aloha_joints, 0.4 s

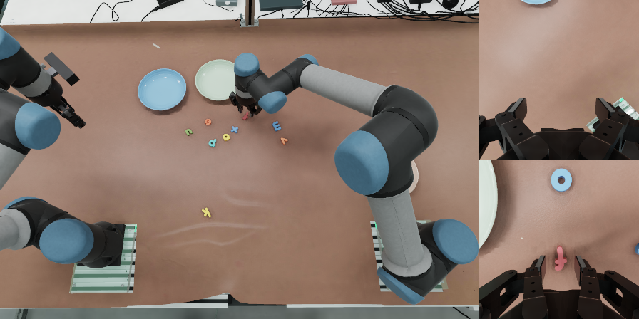R joints -143 -44 76 -121 -90 63, 505 27 40, 0 0 -100, -44 -90 1, 37. L joints -205 -116 116 -90 -89 18, 337 522 332, 0 2 -100, -68 -73 -2, 85. Camera -50 36 1046, 33 2 -94, 0 -100 -2
[-3.573, -2.016, 2.017, -1.564, -1.550, 0.315, 1.00, -2.495, -0.774, 1.328, -2.119, -1.570, 1.103, 0.43]

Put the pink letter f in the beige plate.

[-3.573, -2.016, 2.017, -1.564, -1.550, 0.315, 1.00, -2.488, -0.783, 1.332, -2.114, -1.571, 1.075, 0.43]
